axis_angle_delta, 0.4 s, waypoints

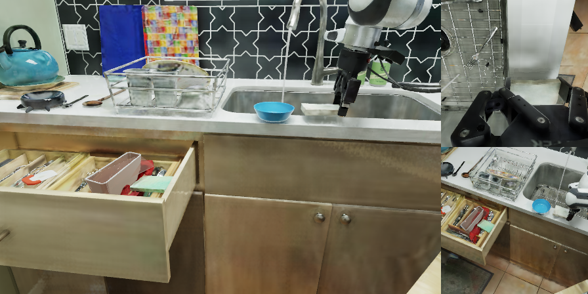R 475 -70 30, 10 7 -99, -68 73 -2, 73. Camera 40 709 271, 71 -58 -39, -63 -78 0

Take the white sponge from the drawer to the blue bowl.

position: -0.3 -0.1 -1.6; rotation: 0.59 -0.81 0.00 2.4; gripper: 4.9
